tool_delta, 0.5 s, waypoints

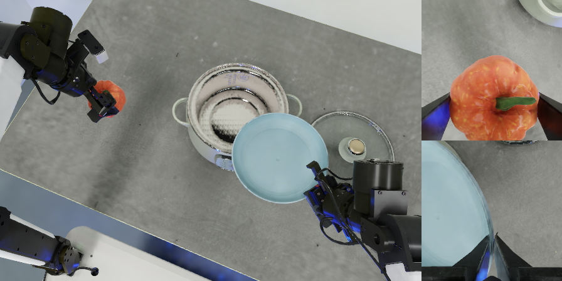R 192 616 103, -24 90 36, 48 43 -76, 4. L -230 613 310, 29 95 10, 63 -11 -77, 76. Camera 802, 0 94 33, 100 0 0

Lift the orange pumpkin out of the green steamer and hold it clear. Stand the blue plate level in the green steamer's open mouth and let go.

R491394548499509518496 L396417474498496504478
